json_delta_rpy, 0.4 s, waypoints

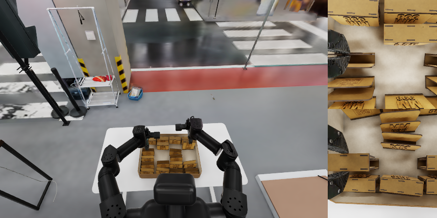R 587 -194 138, 1 0 -100, 100 -4 1, 34. L 564 157 81, 0 -9 -100, -100 3 0, 3. Camera -98 42 1249, 69 -3 -72, -5 -100 -1

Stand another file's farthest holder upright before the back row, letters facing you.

{"right": {"position": {"x": 1.2, "y": 0.6, "z": -43.9}, "rotation": {"roll": 0.1, "pitch": 0.4, "yaw": 0.0}, "grip": 0.22}, "left": {"position": {"x": 0.3, "y": -1.6, "z": 16.3}, "grip": 0.00}}
